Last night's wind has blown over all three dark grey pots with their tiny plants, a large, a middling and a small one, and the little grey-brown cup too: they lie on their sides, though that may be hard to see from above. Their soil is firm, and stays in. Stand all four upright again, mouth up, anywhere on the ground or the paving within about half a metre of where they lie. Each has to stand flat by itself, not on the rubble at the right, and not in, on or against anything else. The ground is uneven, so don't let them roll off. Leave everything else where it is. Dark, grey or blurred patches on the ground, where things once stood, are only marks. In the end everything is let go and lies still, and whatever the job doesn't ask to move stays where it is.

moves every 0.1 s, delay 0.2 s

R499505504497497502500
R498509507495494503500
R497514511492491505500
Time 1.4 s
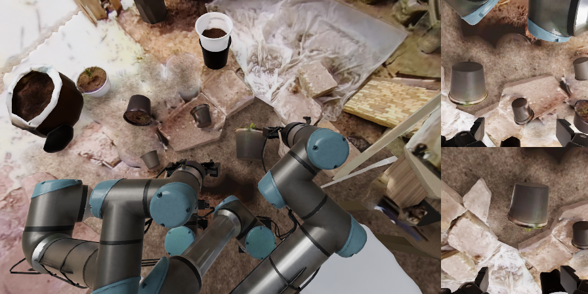C573 R552669318500588548400499501087 L482669291503588547400503502088

R497515512491490505500
R496517513490489506500
R496517514489488506500
R496518515489487507500
R496516513490488506500
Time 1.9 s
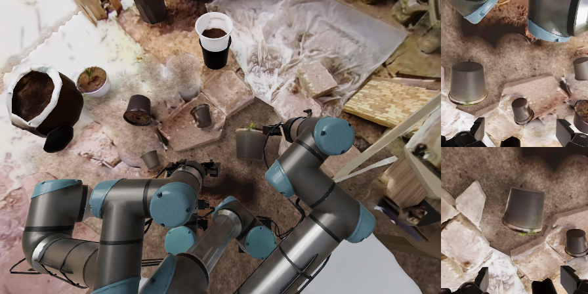C573 R551673321492591541400494493087 L482669291503588547400503502088

R496516514489488507500 L497502503
R496516514489487507500 L493505505
R496516514488486507500 L490507507
R497514512490488506500 L490507507
R496514513489488506500 L488508508
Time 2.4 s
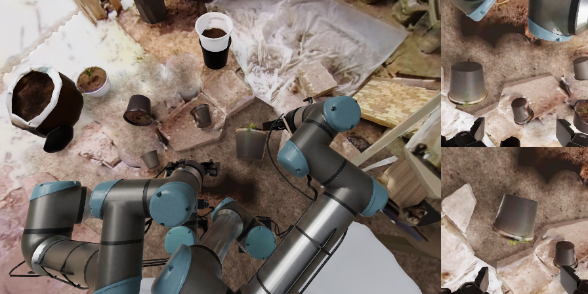C573 R550678325481594529403486482087 L482669291503588547400502502088

R496515513488487507500 L486508510
R496516514487486507500 L485509511
R497512511490489506500 L487508509
R497513512489488506500 L487508509
R497513512489488507500 L486509510
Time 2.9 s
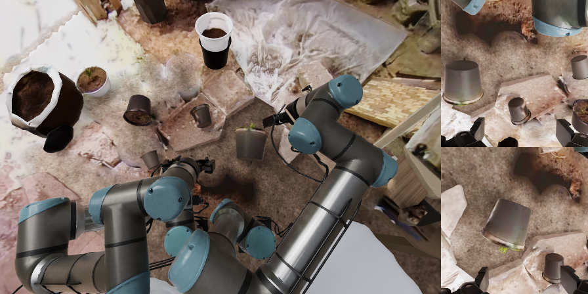C573 R549682329471595515407476471087 L478671294503588546400502502088

R497514513488487507500 L485509510
R496515514487485508500 L484510511
R496516515486484508500 L483510512
R496516515486484508500 L483510512
R496517515486484509500 L483510513
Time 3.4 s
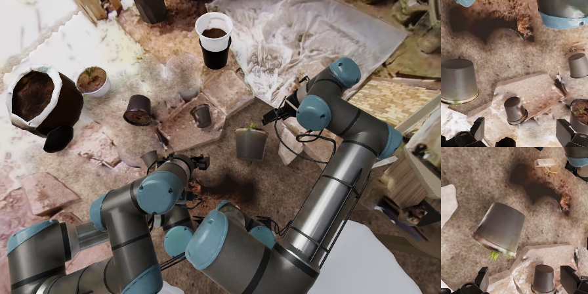C573 R548686333463593499414465463087 L474674297503588546400503502088

R496517515486484509500 L482511513
R497516515486484509500 L483511512
R497516515486484509500 L482511513
R497517515485483509500 L482511513
R497516515485484509500 L483510512
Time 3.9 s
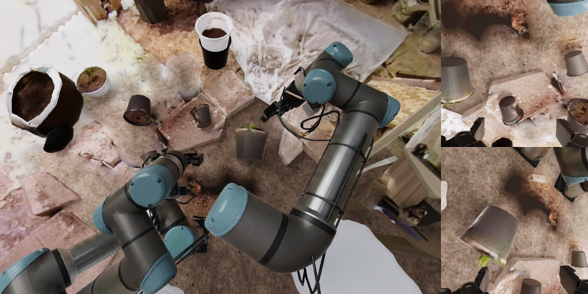C573 R547691337457588479424452455087 L468677301503588546400503502088

R496517515485483509500 L482510512
R496517515485483509500 L482510512
R496517515486484508500 L482510512
R497517515486484508500 L482510513
R497517515486484509500 L482510513
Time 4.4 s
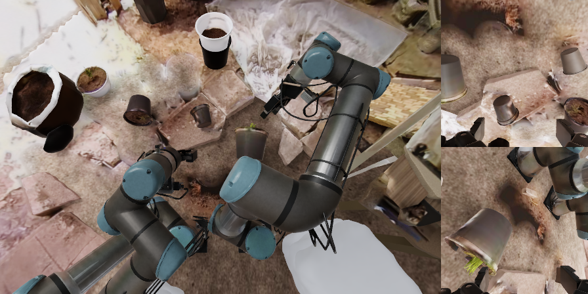C573 R546696342454579458438438452087 L463680304503588546400503502088

R497517514486484509500 L483510513
R497517514485484509500 L482511513
R497517514485484509500 L482511512500501501500
R497517514486484508500 L482510512
R497517514486484508460 L482510512502503502500
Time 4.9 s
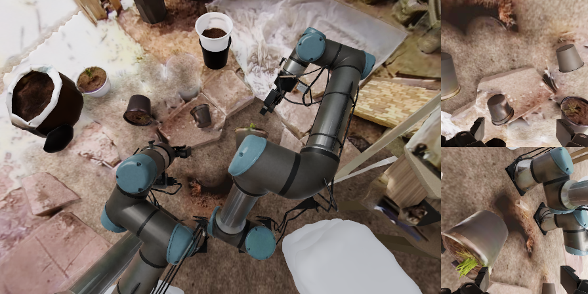C573 R545701346456567440452426453087 L458683308503588546400503502088

R497518514486484508460 L482510513503504503500
R497518514486484509460 L482511513503506504500
R498515511489488507490 L486508510503505504500
R498515511489488507460 L485508510504507505500
R498516511489488507463 L485508510505509507500
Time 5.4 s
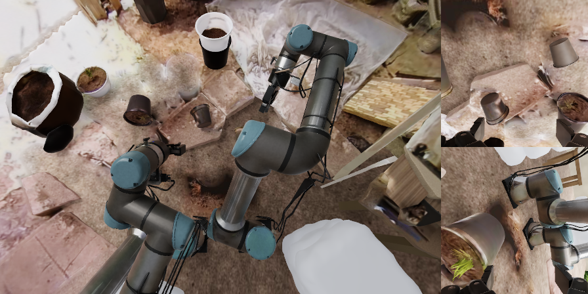C573 R544706350462553425466416458070 L453686312503588548400500506088

R498517512488486507477 L484509512506511508500
R498514509490489506479 L487508510505509507500
R498515509490489506486 L486508510505510508500
R498516510490489506500 L485509510506511509500
R498518510489488507500 L484509511506513510500
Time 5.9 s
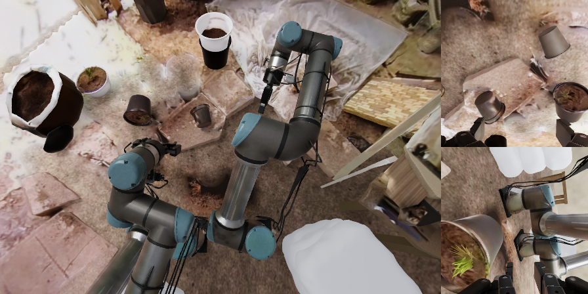C573 R544710353469542415478409464028 L448689315502585552401493514088

R498516509490489506500 L486508510506511509500
R498517509490489506500 L485508511506512509500
R498518509490488506500 L484509511507513510500
R498520509490488506500 L483509512507514511500
R498517507492490505500 L486508509506511509500
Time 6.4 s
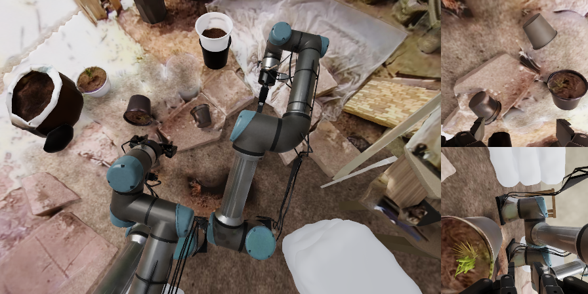C573 R543715356476531408487405472026 L444691318500582557405483525088

R498517506492491504500 L486508510506512509500
R498517505493492504500 L486508510507513510500
R498518504493493504500 L484509512507514511500
R499514503495494503500 L487507509506512509500
R499512502496496502500 L486508510507512509500
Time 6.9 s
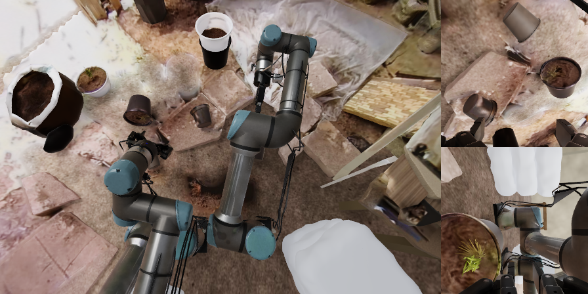C573 R543720358485522404495402479026 L440694321500578563411472536088

R499510502498498501500 L486508510507513510500
R499509501 L485509511508514511500
R499507501 L484510512508515512500
R500505501 L483510512509516513500
R500504501 L483510512509516513500
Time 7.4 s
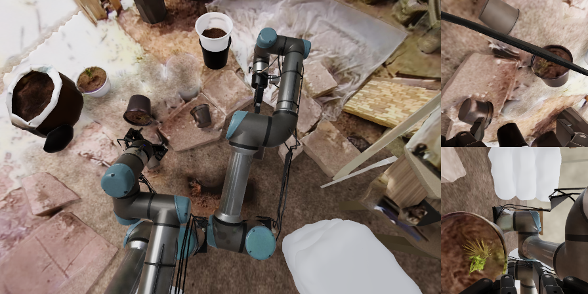C573 R542723359488518402498402482026 L435696324502573568420460545088

R500503500 L482510512509517513500
R500502500 L482510513509517513500
L483510512509517513500
L483510512509517513500
L483511512509518513500
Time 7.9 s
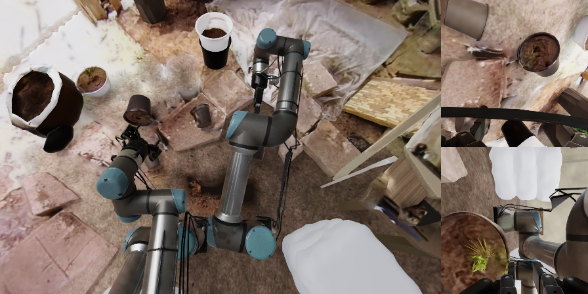C573 R542724359488518402498402482026 L431699328505567574435446553088

L483511512509517513500
L483511512509517513500
L482511512509517513500
L483511512509517513500
L483511512509517513500
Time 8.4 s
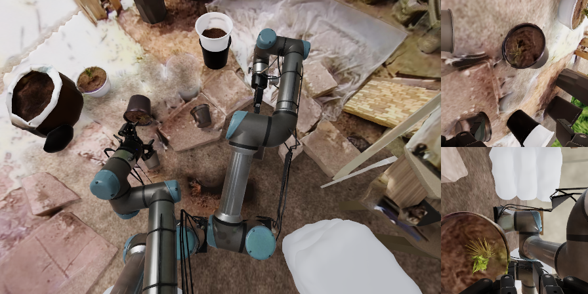C573 R542724359488518402498402482026 L426702332510561579453433557088

L483511513510517514500
L483510513510517513500
L483510513510517513500
L483510513509517513500
L484510512509517513500
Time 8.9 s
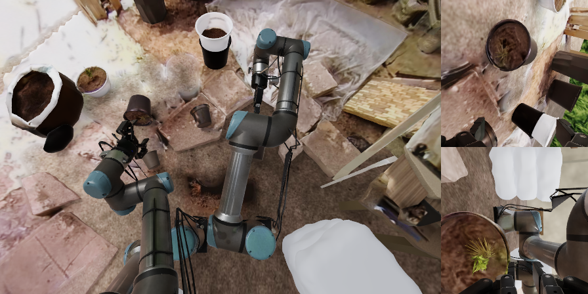C573 R542724359488518402498402482026 L421706335517555582473422557088

L484511512509516513460
L484511512509516513460
L483512513509516513460
L487509510507513510490
L487510510507513510460
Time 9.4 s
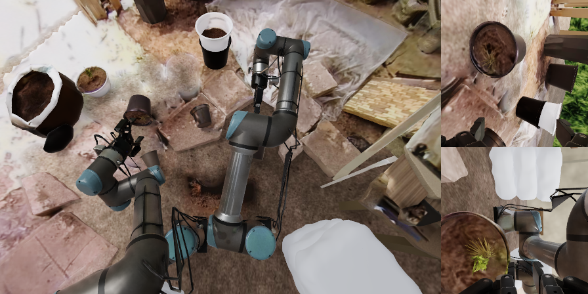C573 R542724359488518402498402482026 L416709339524550583494415552080

L487510510507513510469
L486511511508514511479
L489509509507511509479
L489509509506511508491
L489509509506511508500
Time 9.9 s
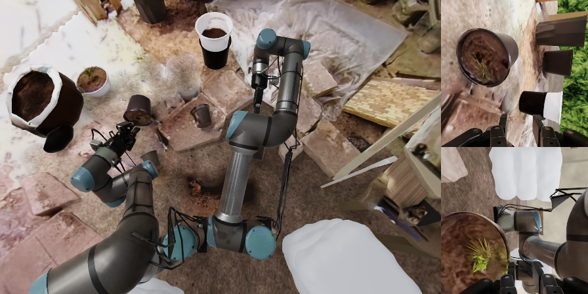C573 R542724359488518402498402483026 L412712342531546583510412546031

L489510509506511508500
L489510509506511508500
L491509508505509507500
L492509507504508506500
L493508507504507505500
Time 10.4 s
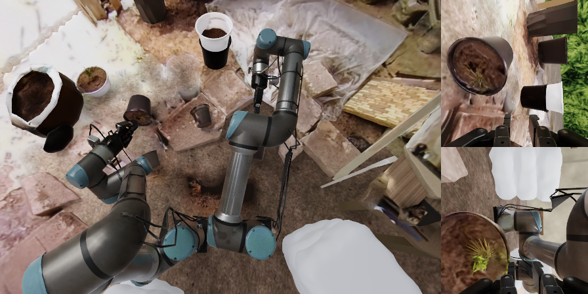C573 R542724359488518402498402482026 L409715345537544582523410538026

L493508506504507505500
L494508506503506505500
L494507506503506504500
L494507505503505504500
L495506505503505504500
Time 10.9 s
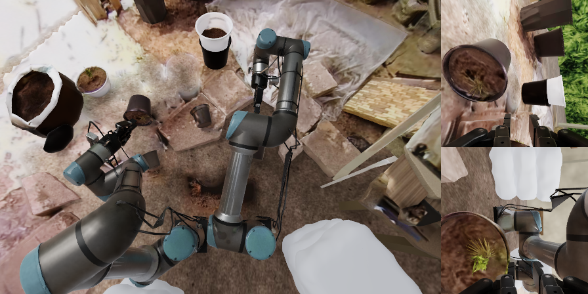C573 R542724359488518402498402482026 L407718347541543581530410532026

L495506504502504503500
L496505504502504503500
L496504503502503503500
L497504503502503502500
L497503502501502502500
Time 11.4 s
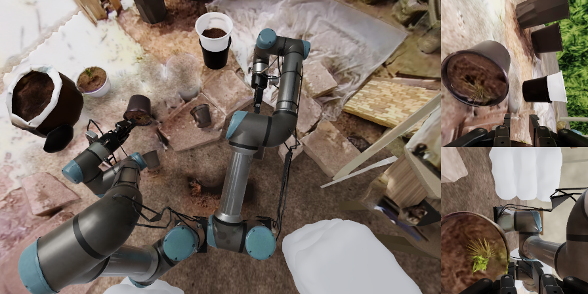C573 R542724359488518402498402482026 L406719348543542580535411528026

L498503502
L498503502501502501500
L498503502
L498503502501502502500
L498503502501502502500
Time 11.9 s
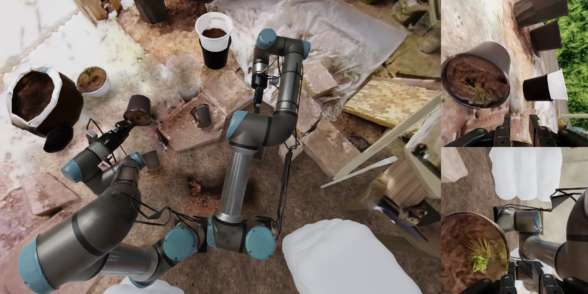C573 R542724359488518402498402482026 L405720349544542579537411526026

L498503503501502502500
L498503502
L498503502501502501500
L498503502
L498503502501502501500
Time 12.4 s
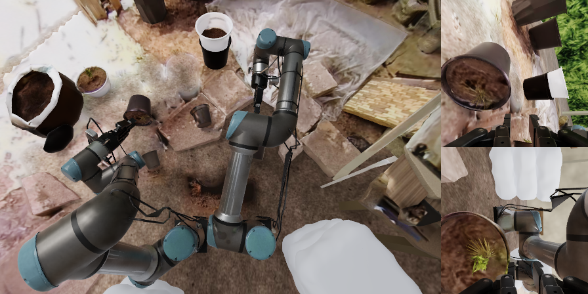C573 R542724359488518402498402482026 L405721349545542579540411524026

L498503502
L498502502
L498502501
hold
hold
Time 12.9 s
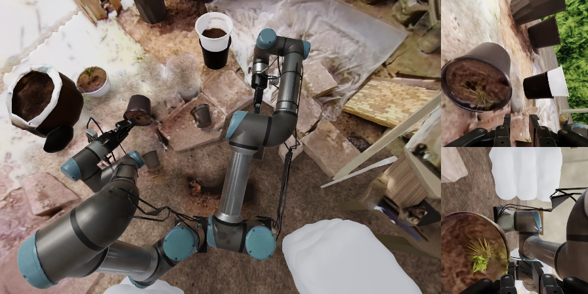C573 R542724359488518402498402482026 L405722350546542579541412523026

hold
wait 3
R499504495 L501503505
R498508491 L502506510501500501500
R497510486500499501500 L504510514
R497510483 L505512517
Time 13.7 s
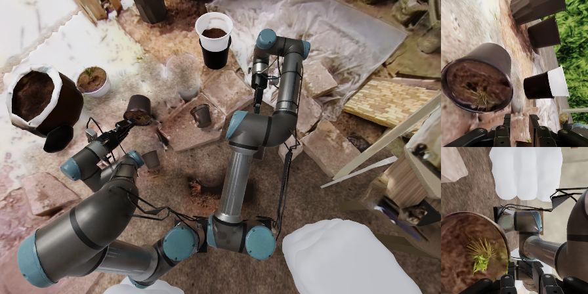C573 R542725358488517402498402483026 L404723350546541578541412523026

R497511481 L505513519
R496512480 L505514519
R496513480 L506514520
R496513480500499500500 L506514520
R497510484 L505511516
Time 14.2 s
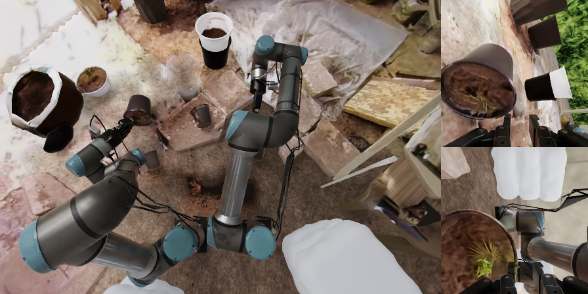C573 R541729354489517402499401483026 L405726355546541579542412522026

R497508483 L504510517501500500500
R498507482 L503509518
R498506480 L502509520
R498506478 L502509521
R498505480 L501507520
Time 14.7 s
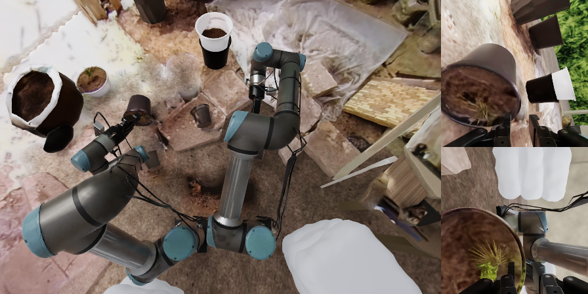C573 R540732348489517402499401483026 L406730360546541579542412522026

R498503481 L501505518
R499502485 L501504515
R499501487 L500503512
R500500490 L500502510
R500500492 L500501508
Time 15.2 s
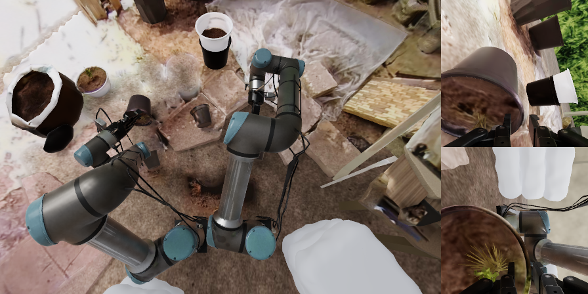C573 R539734343490517402499401483026 L406732366546541579541412521026

R500499495 L501501506
R500500496 L501500504
R500500500 L500500500
L500500500
hold
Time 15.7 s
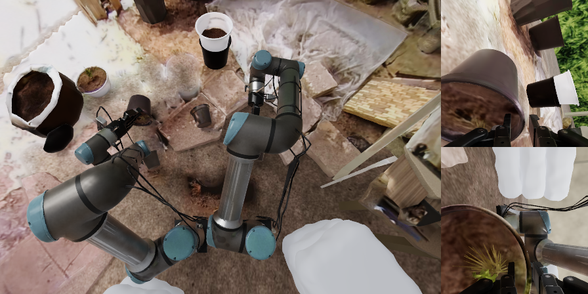C573 R539734341490517402499402483026 L406732368546541579541412521026

hold
R500498500 L502500500
R501496499 L503500500500499500500
R501496499 L503500500
R501496499 L503500500
R501496499500499500474 L503500500500499500474
R500497499500499500474 L502499500500500500474
R500497499500500500474 L502499500500500500474
R500497499
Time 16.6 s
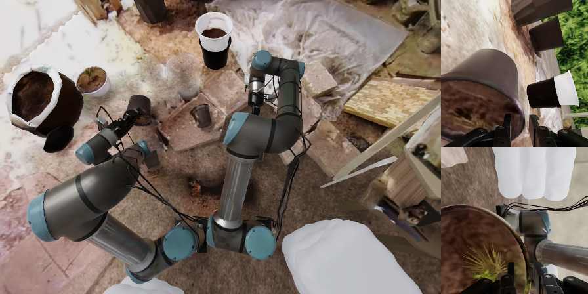C573 R539734341490517402499401483026 L406733368545541580541412522026

R500498499500500500484 L500499500500500500488
R500499501501500500494 L500499500500500500490
R500499501501500500494 L500499500500500500490
R500499501501500500494 L500499500500500500490
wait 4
R500495496504500499494 L498497504497500498491
R499492492507500499494 L496494508493500496491
R499488487510500499494 L494491511490500494491
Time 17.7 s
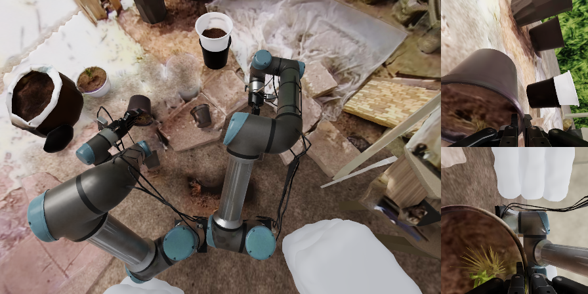C573 R539733341490517402499401483006 L407732368545541580541412522009

R499485483511500499494 L492488514488499492491
R499484481512500499494 L491488516486499492492
R499484480513500499494 L490488517485499491492
R499485479514500498494 L490488518485499491492
R499487480513500499494 L490489517486500492492
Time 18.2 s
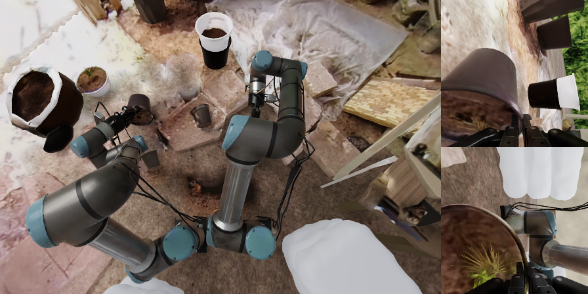C573 R539731337490526404498404474006 L405730371547546575536412531008

R499488479513500499495 L490489517486500492492
R499488479513500499495 L490490517486500492492
R499488478514500499495 L490490518485500491492
R499489479513500499495 L490491517486499492492
R499490478513500498495 L490492518486499492492
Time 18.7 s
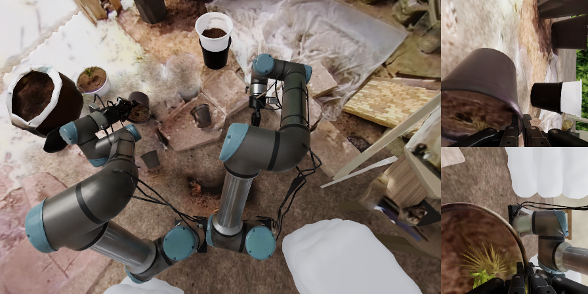C573 R538728331490540409496408461005 L402727376551553568528415545008

R498491478514500498495 L489492519486499492492
R498491477514500498495 L489494520485499492492
R499492478513500499495 L489495519486500492492
R499492478513500499495 L489494518486500492492
R499492479512500499495 L490494517487500492492
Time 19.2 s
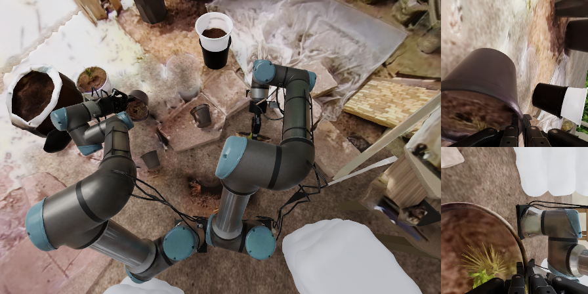C573 R537726325491552415495415448005 L399724382556558560520421558008

R499493480511500499495 L491493516488500493492
R498493482511500499495 L491493515489499493492
R499494483510500499495 L492493514490499494492
R499494486508500499495 L493494512492499495492
R499491485508500499495 L493493511493500496492
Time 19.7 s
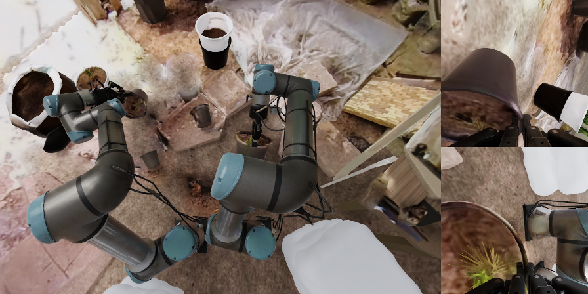C573 R537724319492562422494422438005 L397722386560561552514428568008

R499489484509500499495 L494491510493500496492
R499486483510500499495 L494489510493500496492
R499487485509500500495 L495490508495500497492
R499489489507500500495 L496493505496500498492
R499491492504500500495 L497496503
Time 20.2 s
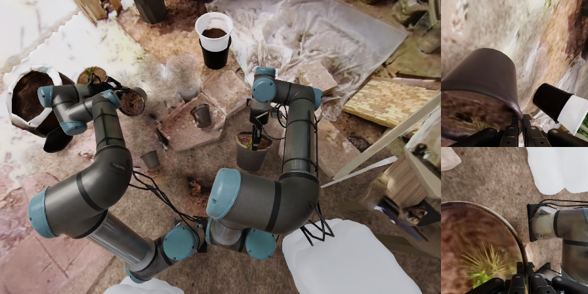C573 R537722315493569428493428431005 L395720390563562547511433574008

R499493494 L498498502
R500493496502500500495 L499499501
R500494496
R500494497
R500494497
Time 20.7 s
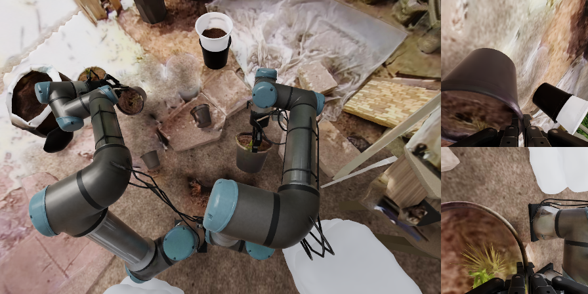C573 R536720313493573432493431428005 L394718391564563545510435576008

R500494497502500500495
R500494497
R500494497
R500495498
R500495498
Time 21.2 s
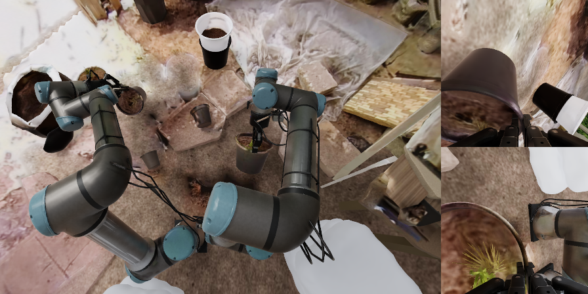C573 R536719312493574433493432427005 L394718391564563545510435576008

R500496498
R500497499
R500497499
R500497499
R500497499
R500497499
R500497499
R500497499
R500497499
R500497499
R500497499
R501500502502500499495 L505499502500498500492
R501502506503500499495 L511498504500497500492
R502505509505500499495 L516497506500496500492
R502507506505500499495 L520495507500495500492
R501509503505500499495 L521495508500495500492
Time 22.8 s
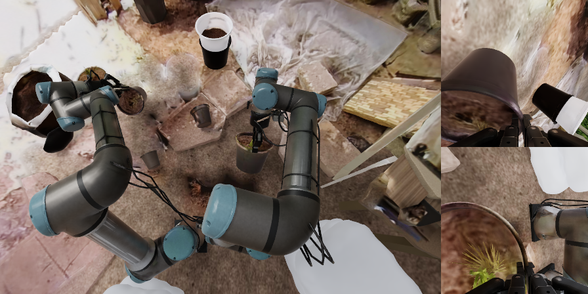C573 R536719313493575434493434426005 L395719391563563546509435576008

R500509500504500500495 L522494508500494500492
R500510498504500500495 L523494508500494500492
R500510497504500500495 L523494508500494500492
R500508494505500500495 L523495508499494500492
R500506491507500499495 L523496508499494500492
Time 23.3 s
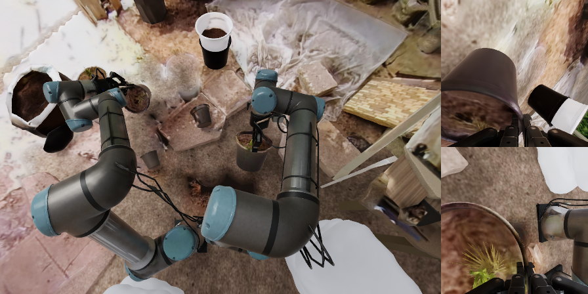C573 R537722314494578437493437423005 L401717393561563549505436576008

R499504488508500499495 L523498508499494500492
R499503486509500499495 L523498508500494500492
R499503485509500499495 L524499508500494500492
R499503485509500499495 L524499508500494500492
R499503485509500499495 L524499508500494500492
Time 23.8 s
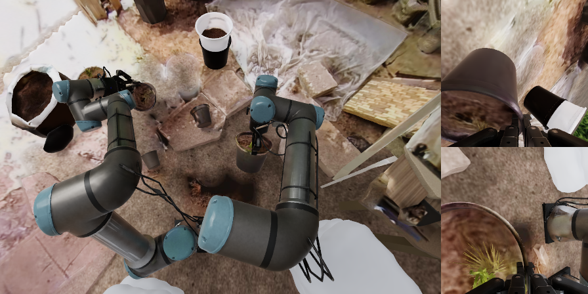C573 R536725311494582443492442419005 L408717395558563552500436577008

R499502486509500499495 L522499508500495500492
R499503485510500499495 L521499508499495500492
R499503484511500499494 L521500508499495500492
R500500500500500500494 L500500500500500500492
R500500500500500500494 L500500500500500500492
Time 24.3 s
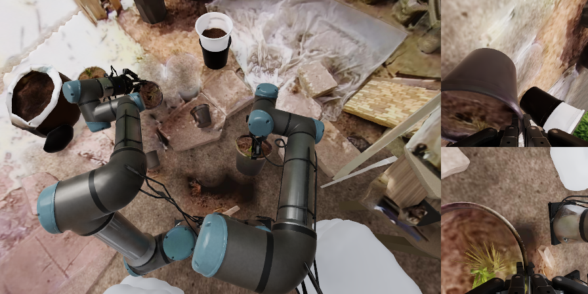C573 R536726307495586450492450414006 L415717398555563555495437577008

R500499503 L496500499
R500499502 L497499499
hold
hold
hold
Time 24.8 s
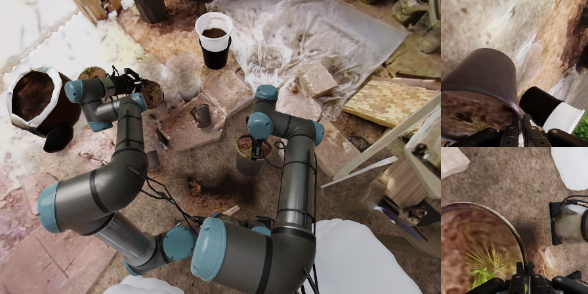C573 R536726306495587451492450414006 L416717398554563555495437577008

hold
R500501495503500500494 L504499502500498500492
R499503490507500499494 L510498504500497500492
R499504485510500499494 L515498506500495500492
R498506481512500499494 L521497508499494500492
R498506480513500499494 L523496508500494500492
R499505484511500499494 L519496507500495500492
R499506483511500499494 L519498507500495500492
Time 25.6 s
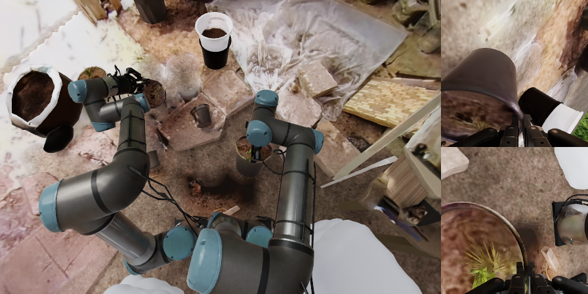C573 R536727303496590456491456411006 L419717399553563557492437578008

R498507483511500499494 L519499507500495500492
R498508482512500499494 L521501507499494500492
R498509480513500499494 L522502507499494500492
R498509480514500499494 L523502508499494500492
R498510480514500499494 L524504508500494500492
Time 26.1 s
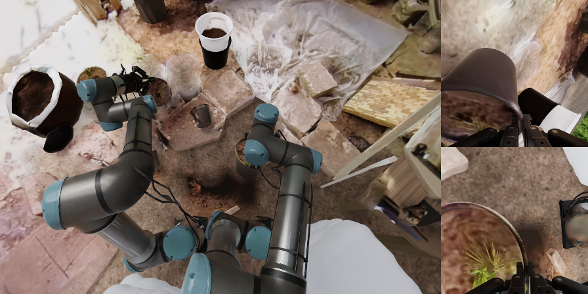C573 R535729298497594467491467406006 L424716401549564559487438577008

R498511480514500498494 L524505508500494500492
R498512481514500498494 L524506508500493500492
R498512481514500498494 L523507508500493500492
R499512481514500498494 L523507508500493500492
R499513482514500499494 L520509507499493500492
